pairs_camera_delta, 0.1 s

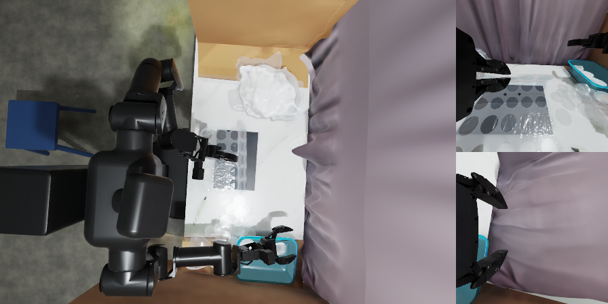R 297 393 1259, 95 -10 29, 11 99 -2, 105. L 30 32 1313, 76 23 61, -63 2 78, 9. Camera 1470, 0 -3 -100

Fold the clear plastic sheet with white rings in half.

L: position x=-37 y=+1 z=+9 rotation rx=+0.0 ry=+3.1 rz=-0.1 grip=-9
